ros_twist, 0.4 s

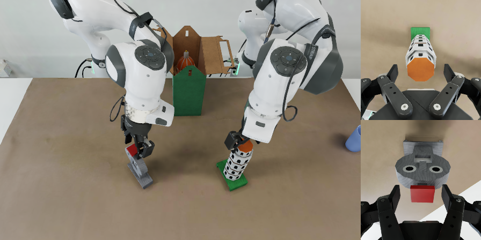R 675 -157 200, 14 -22 -96, 80 60 -2, 66. L 682 187 228, 0 -1 -100, 36 -93 1, 86. Camera 1045 -31 878, -58 3 -81, 2 100 2

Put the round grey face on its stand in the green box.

right_twist: {linear: {x: 0.000, y: 0.000, z: 0.001}, angular: {x: 0.00, y: 0.00, z: 0.00}}
right_gripper: {position: 0.066}
left_twist: {linear: {x: 0.000, y: 0.000, z: 0.000}, angular: {x: 0.00, y: 0.00, z: 0.00}}
left_gripper: {position: 0.087}
